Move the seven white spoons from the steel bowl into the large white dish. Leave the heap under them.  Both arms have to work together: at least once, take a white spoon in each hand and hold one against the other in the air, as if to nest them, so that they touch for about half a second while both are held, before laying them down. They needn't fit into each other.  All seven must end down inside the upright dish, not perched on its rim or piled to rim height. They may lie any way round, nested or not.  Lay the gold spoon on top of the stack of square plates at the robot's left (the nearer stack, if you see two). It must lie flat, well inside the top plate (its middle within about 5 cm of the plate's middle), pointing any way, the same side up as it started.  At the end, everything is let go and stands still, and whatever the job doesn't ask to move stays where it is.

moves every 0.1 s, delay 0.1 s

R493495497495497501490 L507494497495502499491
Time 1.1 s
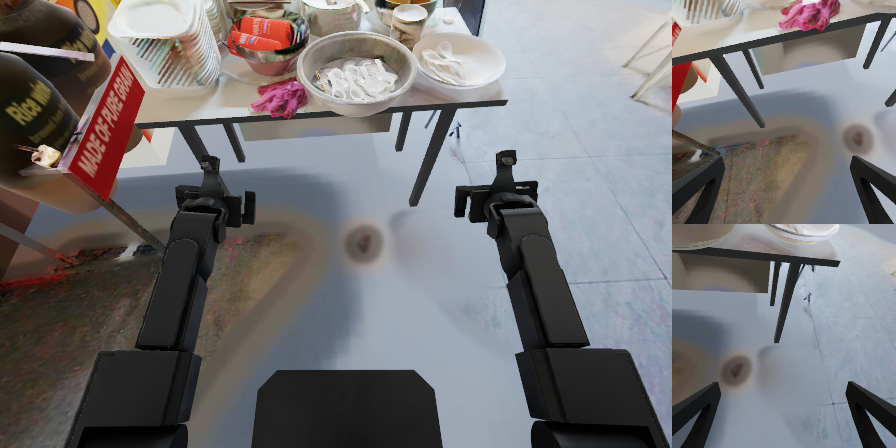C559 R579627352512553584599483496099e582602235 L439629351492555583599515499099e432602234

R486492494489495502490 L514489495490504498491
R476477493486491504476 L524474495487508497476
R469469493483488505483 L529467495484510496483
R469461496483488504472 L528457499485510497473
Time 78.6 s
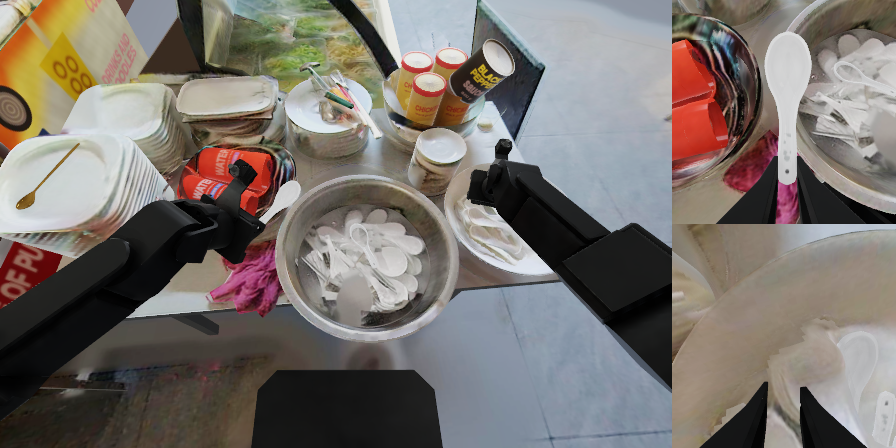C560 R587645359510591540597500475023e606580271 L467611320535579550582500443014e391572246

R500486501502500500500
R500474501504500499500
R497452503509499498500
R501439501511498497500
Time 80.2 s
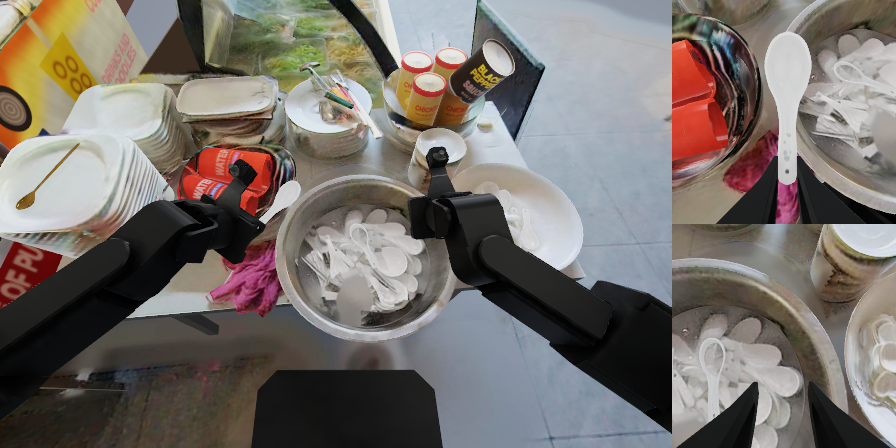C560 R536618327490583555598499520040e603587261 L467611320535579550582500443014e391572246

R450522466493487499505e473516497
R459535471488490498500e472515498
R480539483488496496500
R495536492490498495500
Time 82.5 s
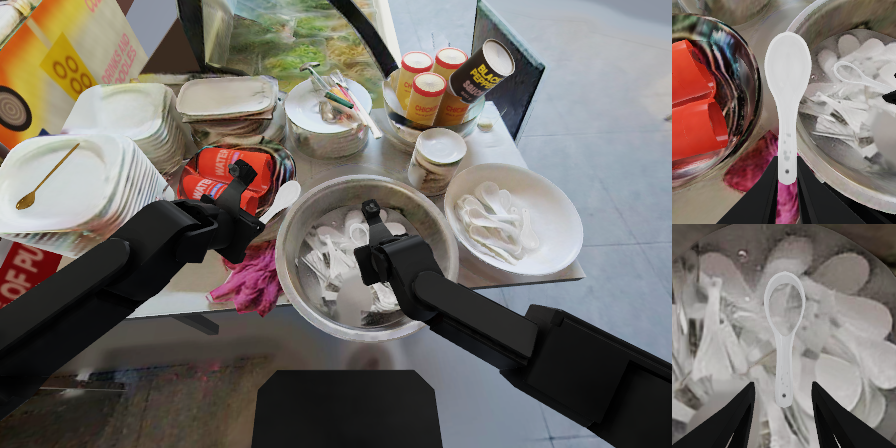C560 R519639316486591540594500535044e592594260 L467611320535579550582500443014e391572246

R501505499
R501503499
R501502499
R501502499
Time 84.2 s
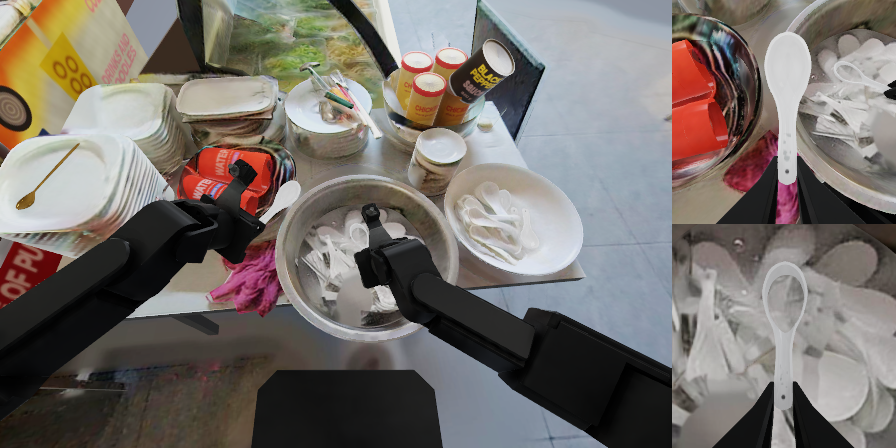C560 R520641315486591539594500534014e592594259 L467611320535579550582500443014e391572247

R500499500500500500486
R500487500 L508495506500504500490
R500474500 L517491512500507500490
R501455509503494501490 L530484523500511500490
R500438519507489504490 L542483525499514498490
R507441535512481506490 L549483526500514497490
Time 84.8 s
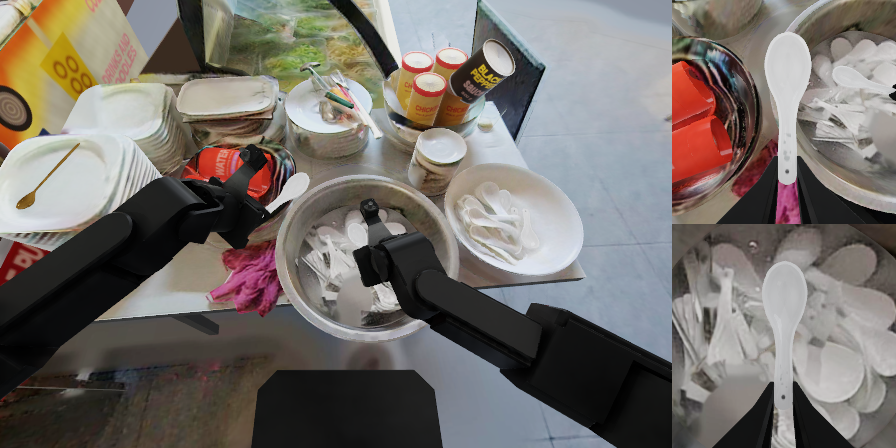C560 R518629315482591536592502540014e595591262 L475605326540580545573501431014e394571256

R510455539514474507490 L543485525500513498490
R518470542513475505490 L535494517499509498490
R520477542512477504490 L529500512500505499490
R518486535509484502490 L524507503499503499490
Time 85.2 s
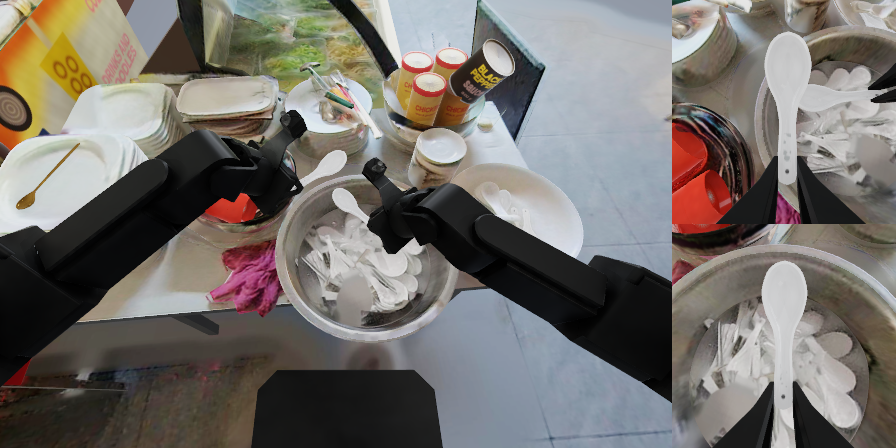C560 R518615327454581537567504574014e607580270 L486601334546579540564501423014e401572268

R517491528506490501490 L522507501
R510495515503495500490 L515502501
R509497510 L511500500
R506497505 L509499500
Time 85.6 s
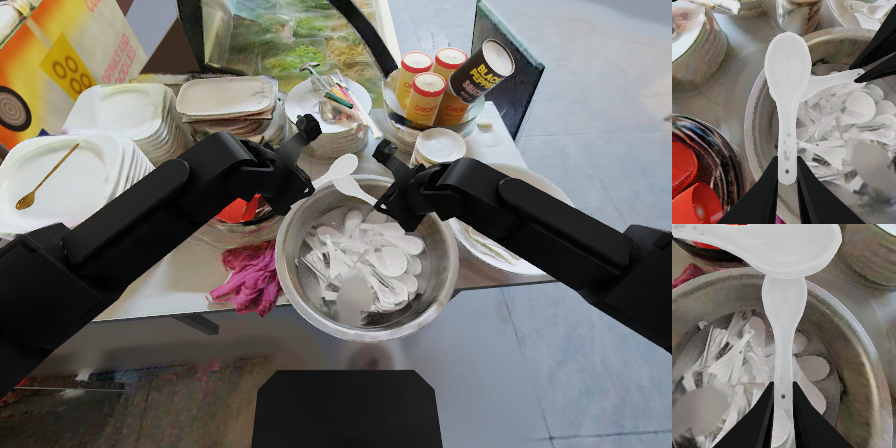C559 R517613326450578536560502580014e607573266 L486602327547580538562501422014e400573264

R505497505 L509499500
R505497505 L509499500
R505497505 L509499500
R505497505 L507499500
R504497504 L504500500
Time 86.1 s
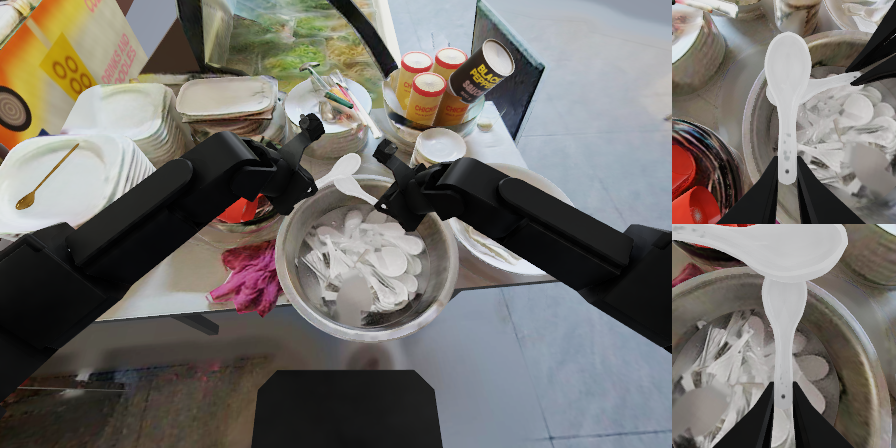C559 R517613326450578536560502580014e607573266 L488602327548579538562500421014e401573264

R504497504
R504498503
R504498503
R504498503
R504498503
R504498503
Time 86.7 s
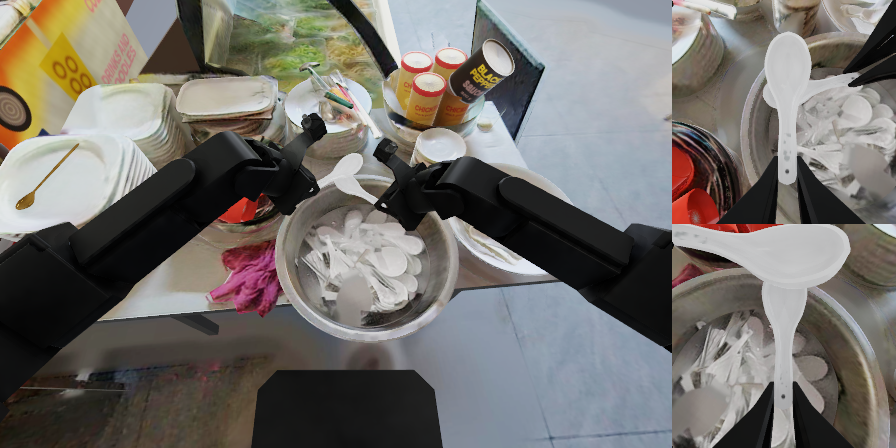C559 R518613326450578537560502580014e608573266 L488602327548579538562500421014e401573264

R503498502
hold
hold
hold
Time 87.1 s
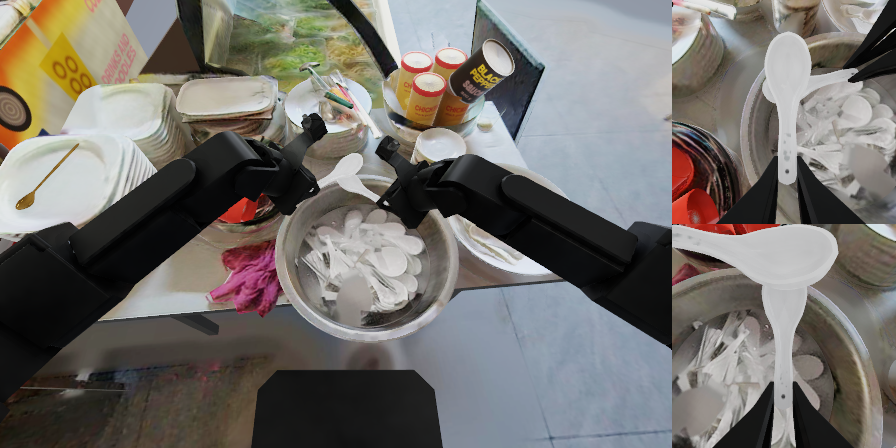C559 R518613327450578537561501579014e609572266 L488602327548579538562500421014e402573265

B501495494
B500490488
B499486483
B498482481
B498481480
B497481480
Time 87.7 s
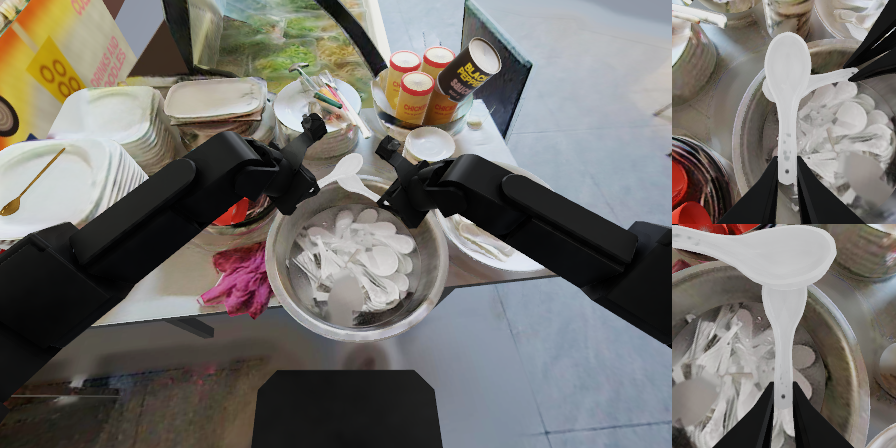C560 R520613326451579538561501579014e609573265 L490603327548579538561500421014e402574264

B497481480
B496481480
B496481480
B496481480
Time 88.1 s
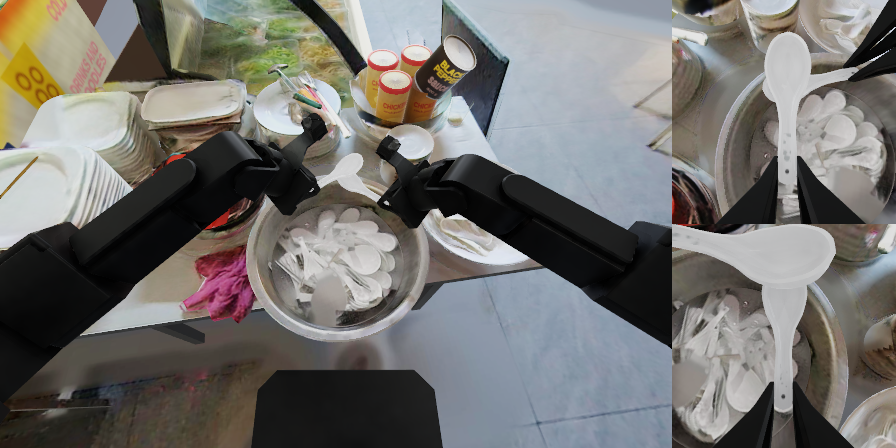C560 R521618330450579537561501580014e611577269 L490608330548579538562500422014e404579266

B496481480
B496481480
B496481480
B496480480
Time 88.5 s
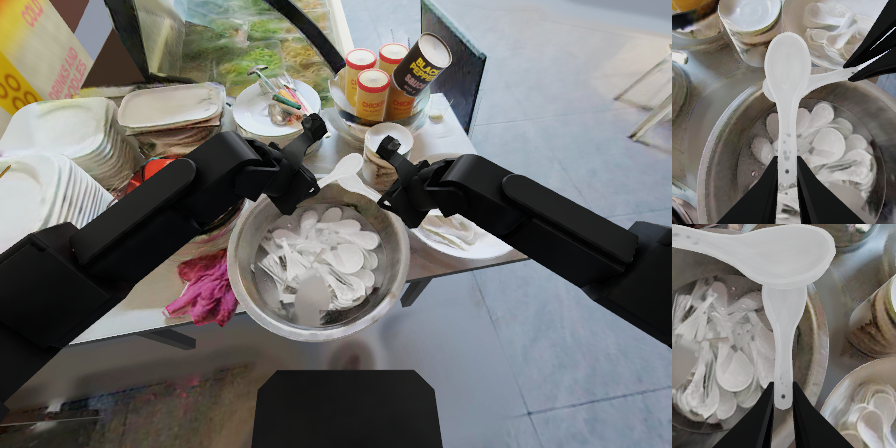C560 R524617329451579538562501578014e613576266 L494606329549579537560500420014e406577268

B496480480
B496480480
B496481480
B496481480
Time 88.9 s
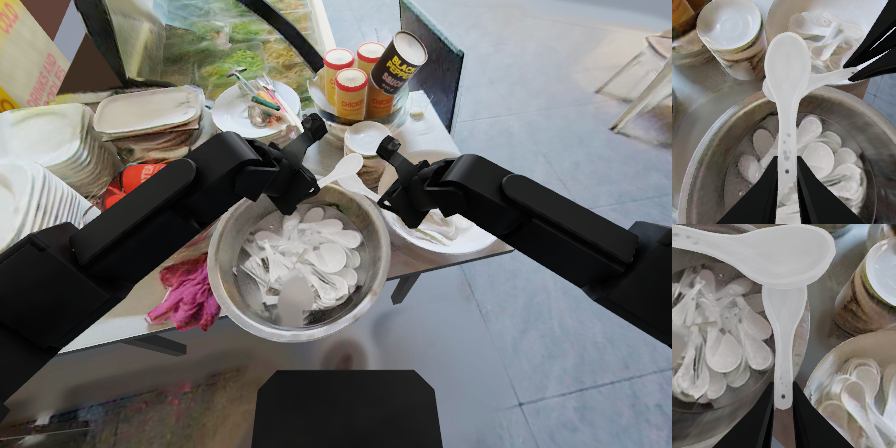C560 R523619329451579538561501579014e612579268 L492609329548579538561500421014e405580267

B496481480
B496481480
B496481480
B496481480
